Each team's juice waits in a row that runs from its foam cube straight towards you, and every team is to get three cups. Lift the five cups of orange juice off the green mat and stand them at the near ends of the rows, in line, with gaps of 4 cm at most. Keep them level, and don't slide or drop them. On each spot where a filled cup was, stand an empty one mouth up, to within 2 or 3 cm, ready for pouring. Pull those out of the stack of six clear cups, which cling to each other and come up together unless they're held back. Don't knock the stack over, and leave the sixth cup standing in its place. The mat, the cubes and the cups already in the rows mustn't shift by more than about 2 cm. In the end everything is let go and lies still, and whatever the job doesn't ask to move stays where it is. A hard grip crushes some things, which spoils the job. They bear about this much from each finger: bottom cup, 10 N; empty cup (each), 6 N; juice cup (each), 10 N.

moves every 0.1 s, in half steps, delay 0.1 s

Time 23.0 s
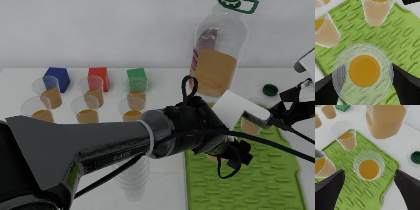C546 R561602352455570555576499565082 L533618335535583544577501437070

L498504512
L497502510
L498502509
L498500506
hold
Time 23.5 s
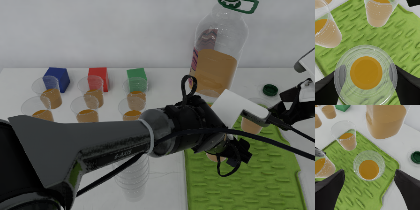C546 R561602352455570555576499565082 L533619337535583544578500438070

hold
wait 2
L500498500498500499495
L500498500498500499495
L500498500499500502495
L501498498499500502495
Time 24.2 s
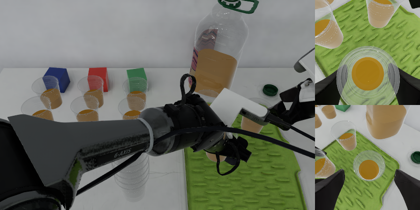C546 R561602352455570555576499565082 L532618337535583544579500438064

L500500497499500502495
L497504498499500502495
L497504498
L498504496
L498492496
